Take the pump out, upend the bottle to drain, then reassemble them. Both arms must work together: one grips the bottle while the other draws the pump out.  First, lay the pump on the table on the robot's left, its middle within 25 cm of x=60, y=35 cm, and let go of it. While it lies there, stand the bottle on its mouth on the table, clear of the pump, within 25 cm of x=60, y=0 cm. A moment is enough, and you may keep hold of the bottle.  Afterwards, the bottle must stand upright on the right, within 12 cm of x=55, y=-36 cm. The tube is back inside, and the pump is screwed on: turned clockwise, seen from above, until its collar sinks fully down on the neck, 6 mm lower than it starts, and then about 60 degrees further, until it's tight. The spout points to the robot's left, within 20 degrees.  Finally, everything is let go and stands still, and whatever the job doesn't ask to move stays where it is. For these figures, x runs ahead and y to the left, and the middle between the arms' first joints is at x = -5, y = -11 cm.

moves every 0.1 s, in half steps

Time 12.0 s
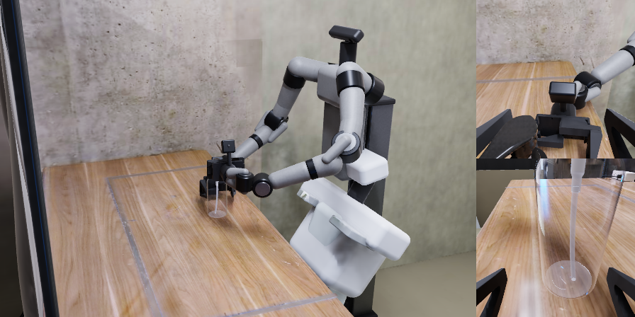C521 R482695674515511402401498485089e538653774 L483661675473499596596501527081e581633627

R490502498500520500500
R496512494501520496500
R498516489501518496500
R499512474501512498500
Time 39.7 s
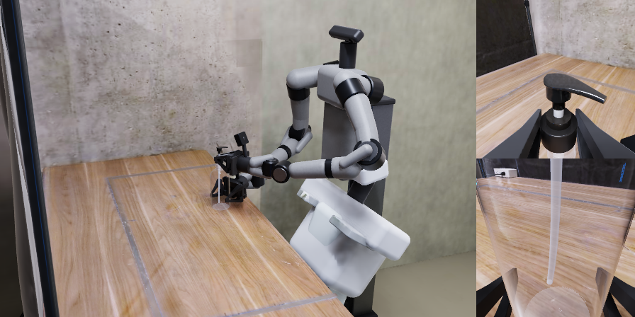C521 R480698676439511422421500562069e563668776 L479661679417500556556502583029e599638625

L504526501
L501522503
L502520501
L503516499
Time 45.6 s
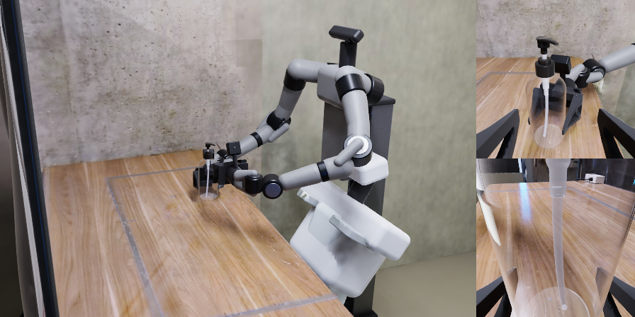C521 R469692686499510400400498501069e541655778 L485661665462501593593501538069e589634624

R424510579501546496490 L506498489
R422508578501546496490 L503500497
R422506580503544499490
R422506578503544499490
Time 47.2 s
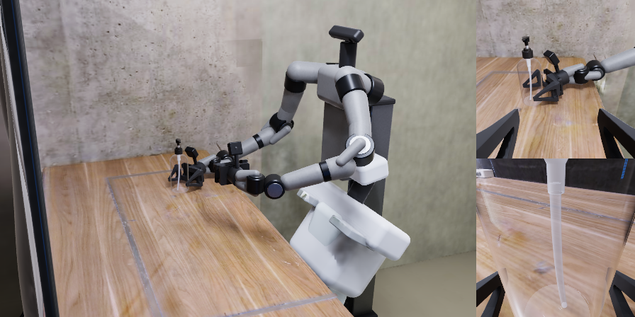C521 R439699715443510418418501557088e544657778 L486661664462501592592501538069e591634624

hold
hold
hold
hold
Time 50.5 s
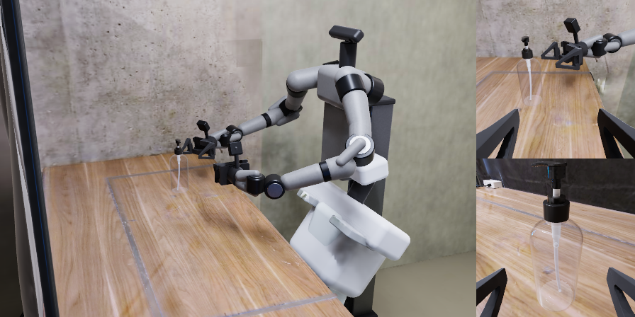C521 R450676731444511418417500556089e555647805 L486661664461501592592501539069e591634624

hold
hold
hold
hold
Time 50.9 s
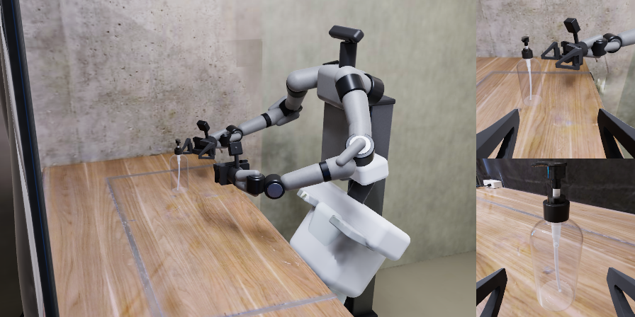C521 R450676731444511418417500556089e555647805 L486661664461501592592501539069e591634624

done
